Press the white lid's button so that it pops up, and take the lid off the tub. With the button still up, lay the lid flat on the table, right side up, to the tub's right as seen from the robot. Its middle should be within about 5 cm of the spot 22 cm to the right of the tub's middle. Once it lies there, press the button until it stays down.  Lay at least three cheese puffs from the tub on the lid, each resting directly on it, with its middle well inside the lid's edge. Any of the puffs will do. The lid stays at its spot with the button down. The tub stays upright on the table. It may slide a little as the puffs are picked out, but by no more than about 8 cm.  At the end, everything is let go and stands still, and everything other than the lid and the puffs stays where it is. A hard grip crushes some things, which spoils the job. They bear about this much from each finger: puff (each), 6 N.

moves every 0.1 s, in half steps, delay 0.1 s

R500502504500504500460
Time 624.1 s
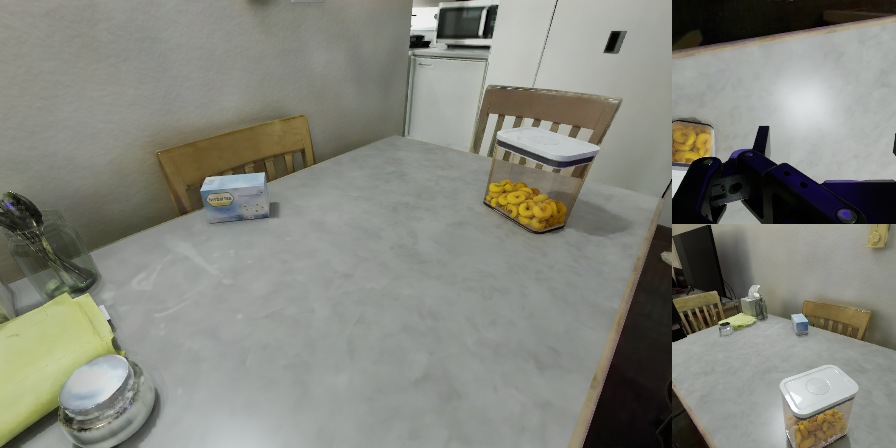C532 R595514332474596492424475440088e669428233

R500504510500508498460
R501510522498518498460
R499514536498528496460
R500522554496544494460
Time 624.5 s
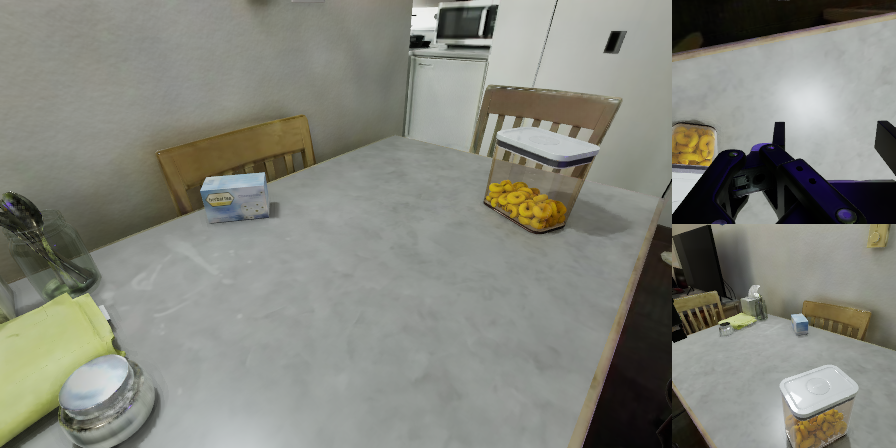C532 R595514333474596493422475443063e668427234

R499526568494554492460
R498532586492568490460
R494536600492578488460
R493542616489590486469
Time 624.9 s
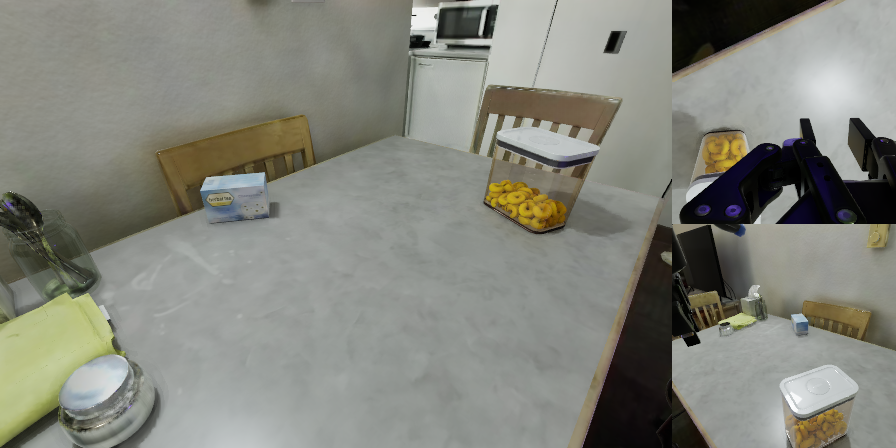C532 R596518342476597498409476467027e662424238

R493548628487600485478
R492554636485604485486
R492556640485608485495
R490558643485608485500
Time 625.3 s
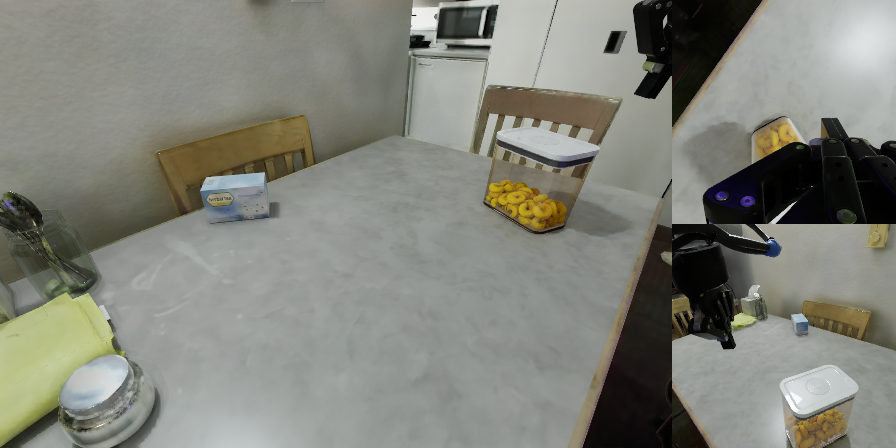C532 R596525358483598503403482517000e649419251

R490558643485608485500
R492556638485602485500
R493556632487596485500
R497554618489586486500
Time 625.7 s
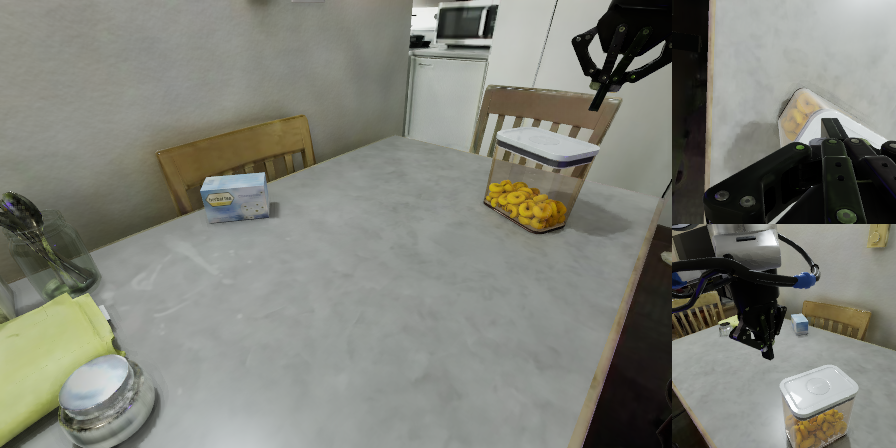C532 R595533376491600503425491565000e636419269

R498554604489576486500
R499552584492560488500
R501550568492548490500
R502540546494532492500
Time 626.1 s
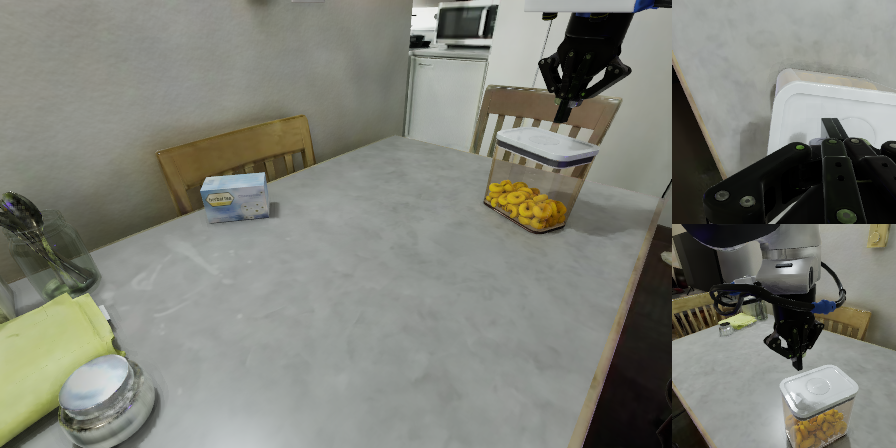C532 R595541389496600502454496589000e628424284

R503530530494520494500
R505516518496512496500
R504504510498506496500
R504496508
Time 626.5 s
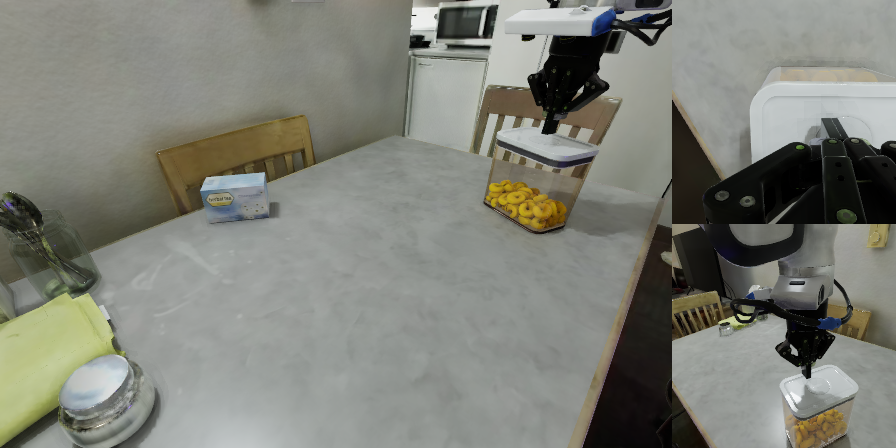C532 R595547393499600501463499593000e625427291

R504494506
R504494506
R504496504
R504496502
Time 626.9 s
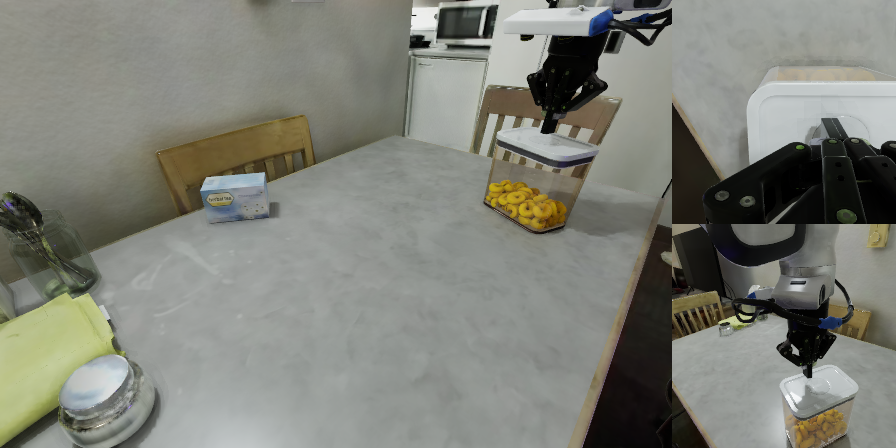C532 R595547394499600501463499593000e625427291

R504498502
hold
hold
hold
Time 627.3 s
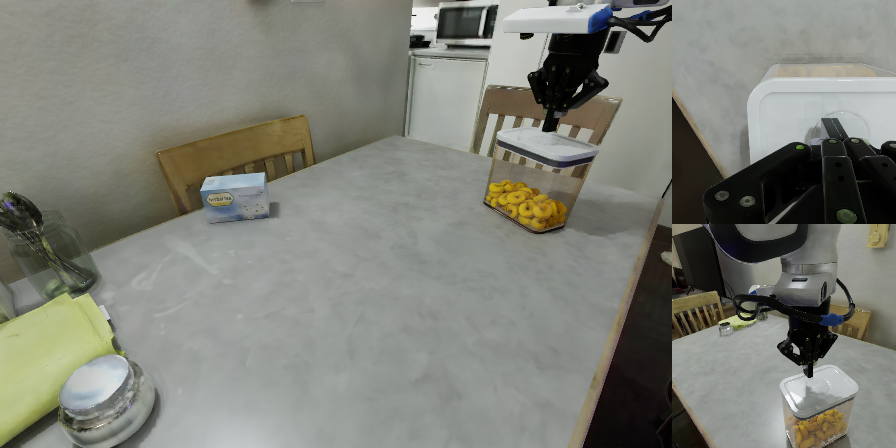C532 R595546394500600500464500593000e625427291

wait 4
R502502502
R504506506
R511516518
R517524529500502500500
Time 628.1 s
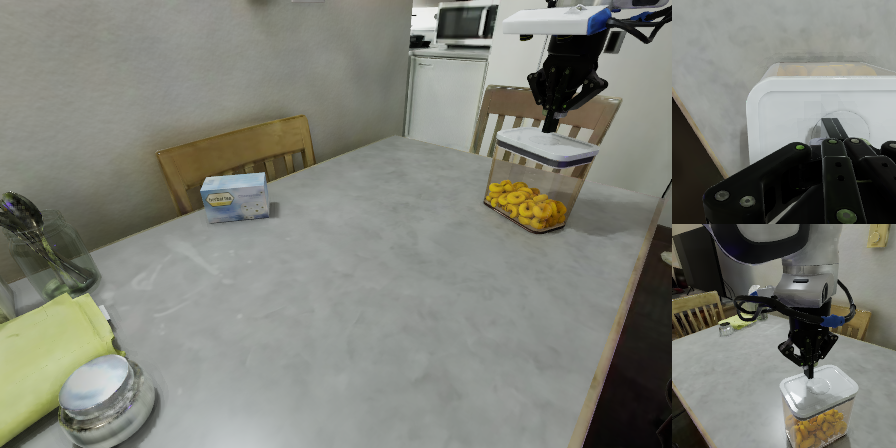C532 R596547394500600500464500593000e624427292

R517532531
R513538531
R505538522
R497536516
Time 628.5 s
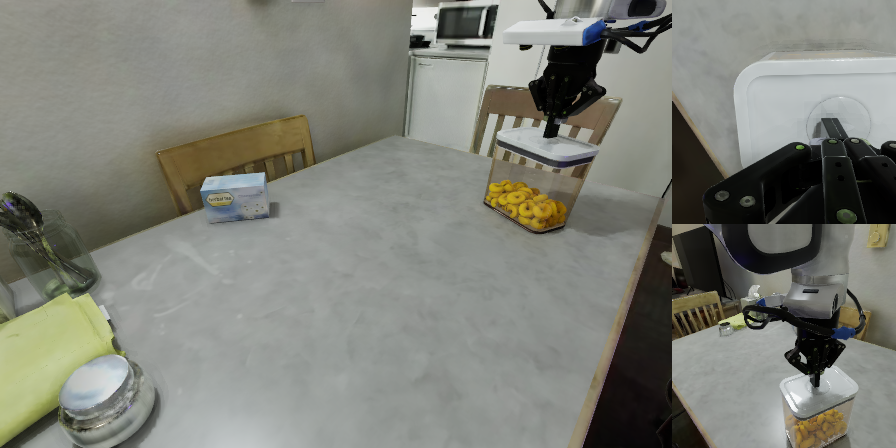C532 R599550397502600499466502594000e624429295

R494530512502496506500
R494528508502496506500
R494526508502496506500
R494524506502496506500
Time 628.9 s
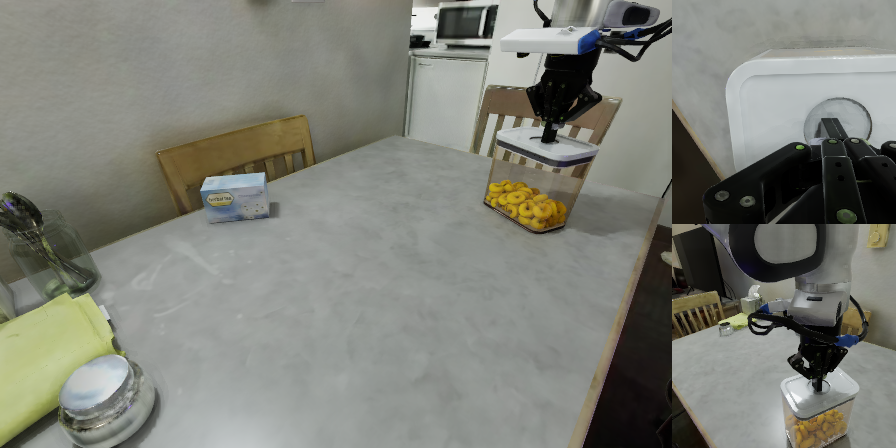C532 R599553398502600499466502594000e623430297

R492522506502496506500
R492520506502498506500
R492512506502498506500
R492506506502498506500
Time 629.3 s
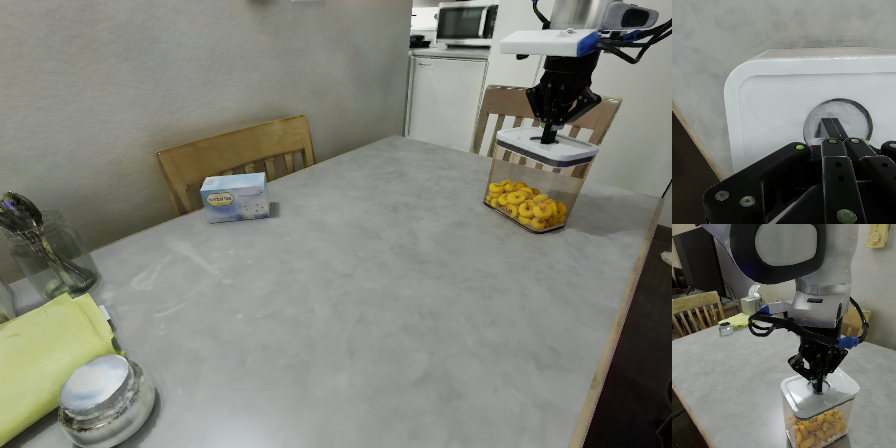C532 R599553398502600499466502594000e623430297

R494488504
R494470504
R496464502
R498462496
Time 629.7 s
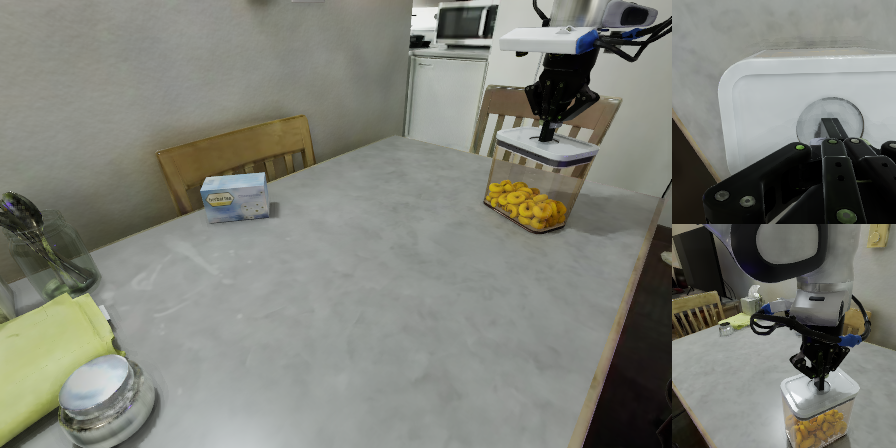C532 R598552400501600500466500594000e623430297

R498470490
R500480488
R500488488
R500490488
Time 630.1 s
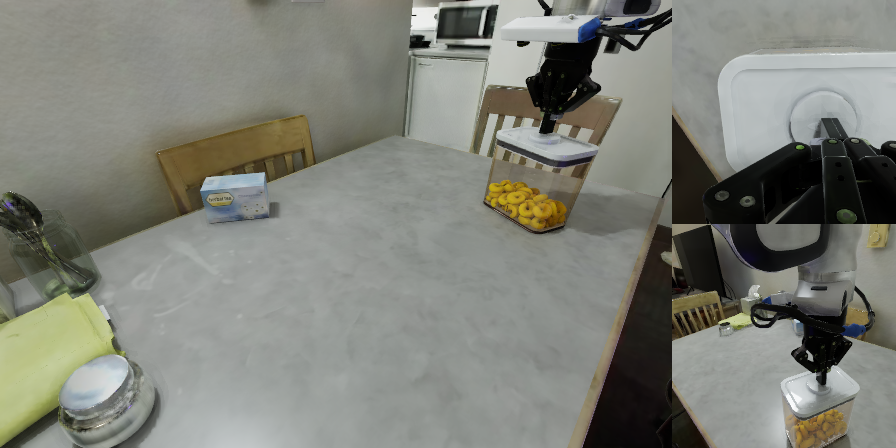C532 R598549401501600501466500594000e623430296

R500490488
R500490488
R498490490
R498490490
R498492492
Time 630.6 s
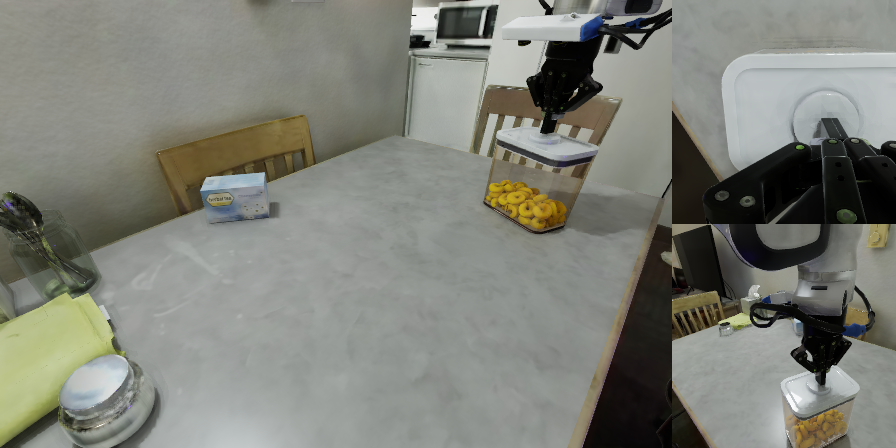C532 R598548400500600500465500594000e623430296

R498496494
R500500494
R500502494
R500504496
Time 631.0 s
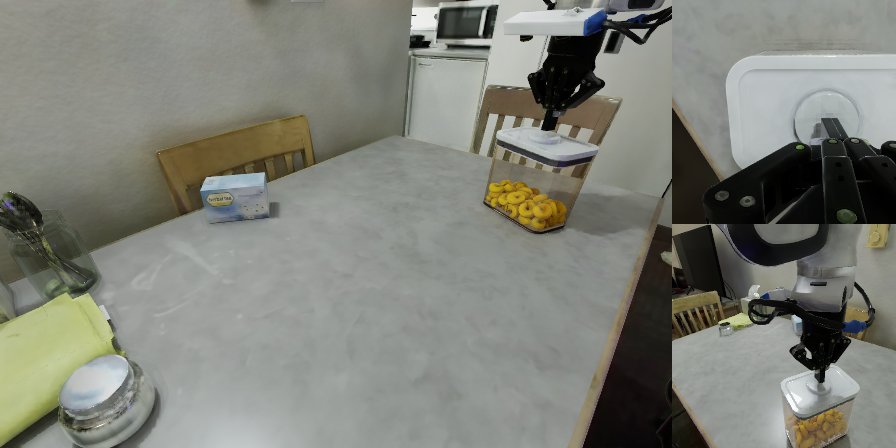C532 R598547399500600500465500594000e624429295

hold
hold
hold
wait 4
R500500504502500500540
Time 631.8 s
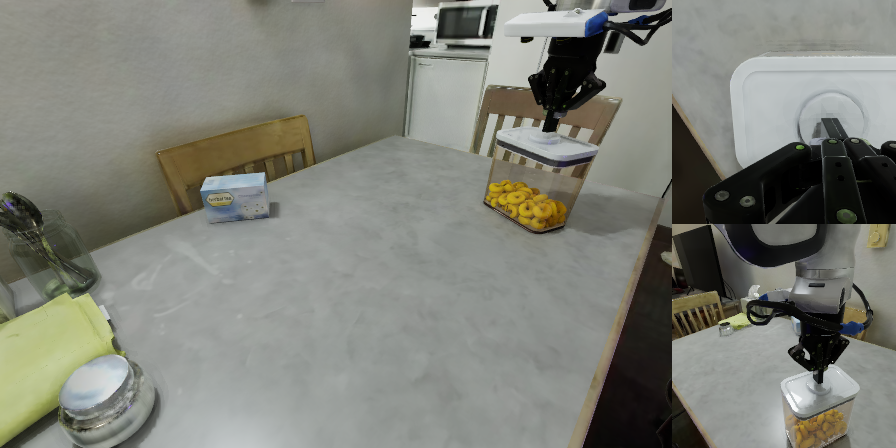C532 R598548399500600499465501594000e624429295

R500502504502500500540
R500504504500500500540
R500506502500500500540
R500506502500500500540
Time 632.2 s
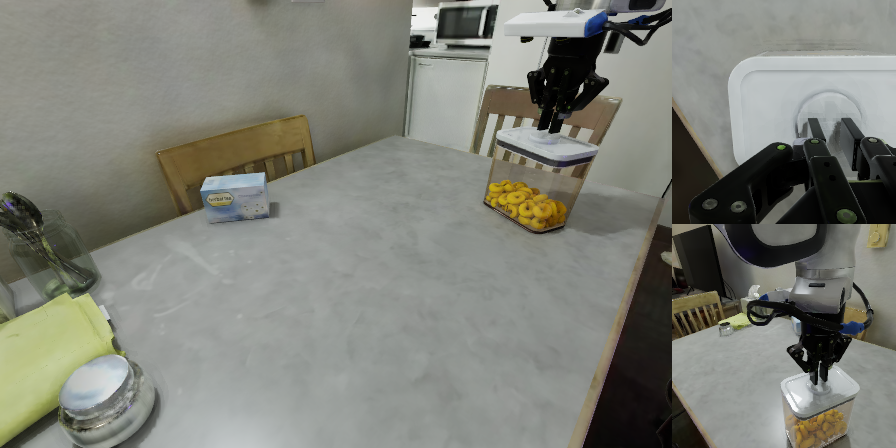C532 R598548399500600500465500594024e624429295

R500508504500500500538
R500508504500500500529
R500508504500502500521
R500514506500502500513
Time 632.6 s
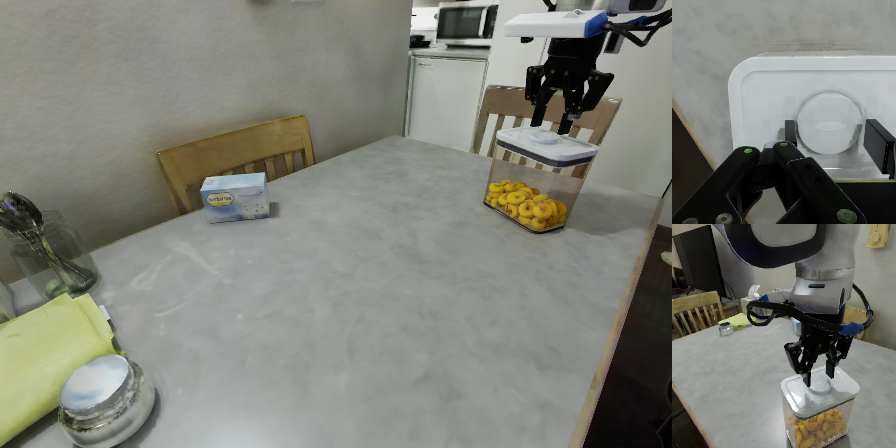C532 R598548399499600500465500594058e624429295

R500520506
R500524506
R500528506
R500524506
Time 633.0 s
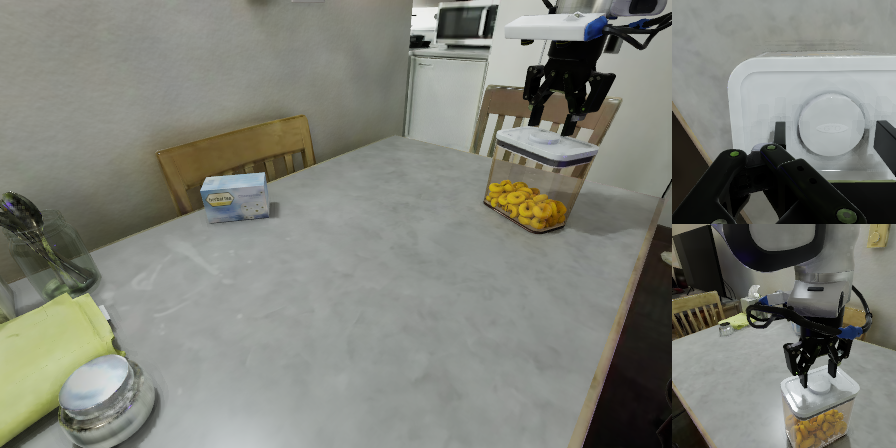C532 R598549399499600500466500594066e624429295

R498520508
R498514508
R498510508
R498510508
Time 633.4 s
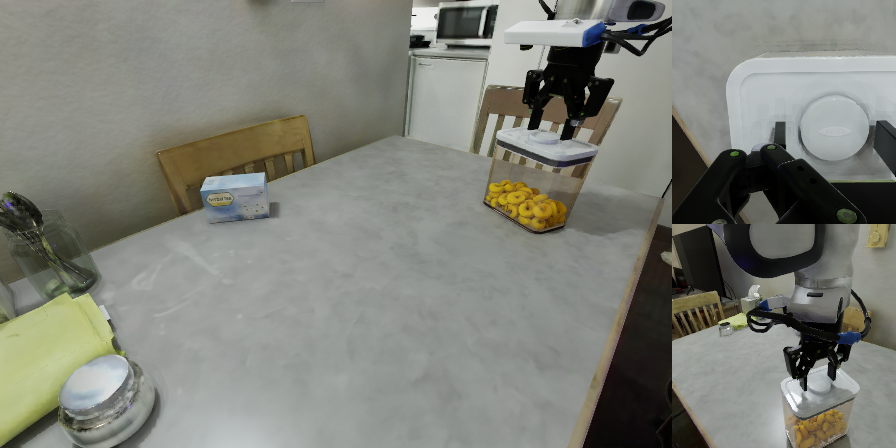C532 R599550399499600500466500594066e623430296

R498510508
R498510508
R498508508
R498504506
R498500506
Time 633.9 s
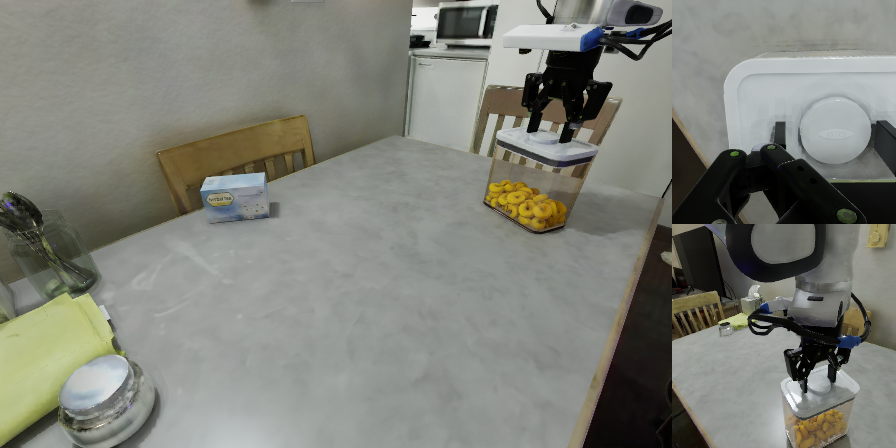C532 R599552399499600500466500594066e623430297

R498496506
R498496504
hold
hold
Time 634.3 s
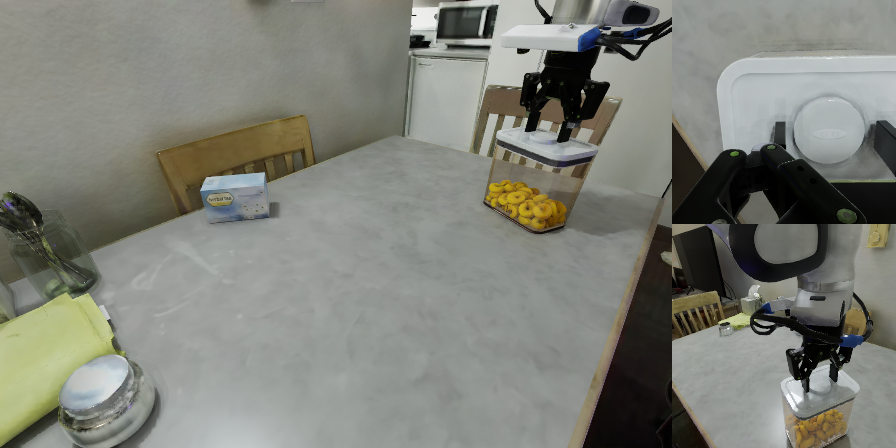C532 R598552400499600500466499594066e623430297

hold
hold
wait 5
R500498498500500500474
R500498500500500500474
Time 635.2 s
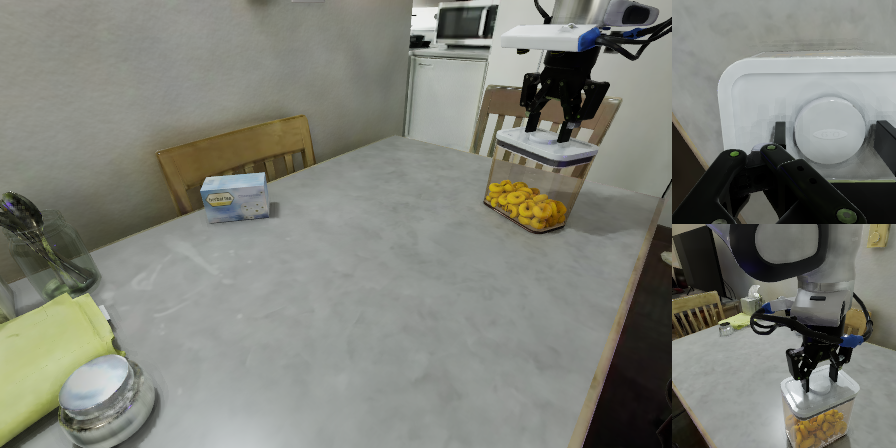C532 R598552400500600500466500594065e623430297

R500498500500500500476
R500498500500500500485
R500500500500500500491
R500500500500500500491
